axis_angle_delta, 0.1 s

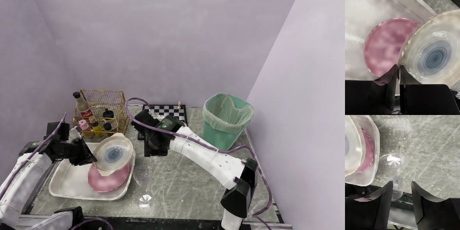R 237 8 230, 45 18 -88, 16 -98 -12, 35. L 239 294 155, 49 -16 -86, 37 -85 37, 6. Camera -99 -64 803, 70 0 -71, 3 -100 2

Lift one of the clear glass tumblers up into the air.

right position: -1.3 0.4 -5.8; rotation: -0.95 0.31 0.06 8.4; gripper: 3.5
left position: -1.0 1.4 0.1; rotation: 0.05 -0.62 -0.78 5.1; gripper: 0.0
